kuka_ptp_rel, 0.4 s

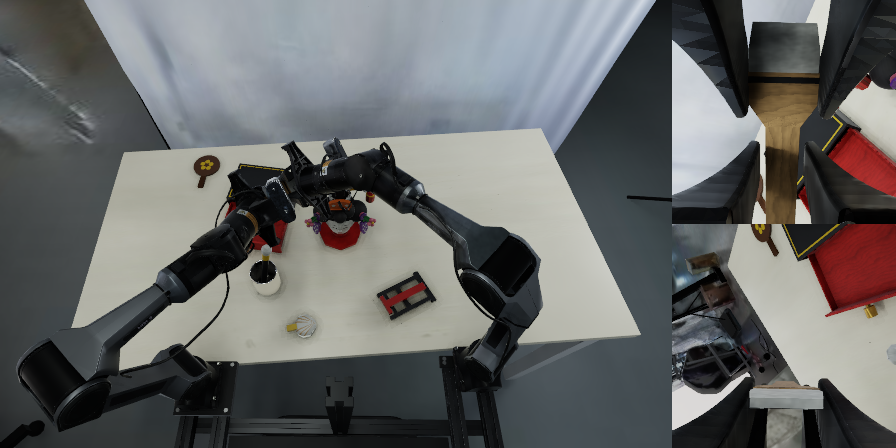R joints 44 100 -92 28 41 73, 324 90 306, 35 70 -62, -54 -39 -75, 33. L joints -40 67 -49 50 31 -3, 316 130 290, 84 -20 -50, -54 -39 -75, 23. Camera -161 4 934, 53 -2 -85, -5 -100 -1

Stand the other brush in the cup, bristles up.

R: GRIP(20.9)
L: PTP_REL {A1 -2.85, A2 -4.99, A3 0.30, A4 -2.58, A5 5.49, A6 2.34}
L: GRIP(31.2)
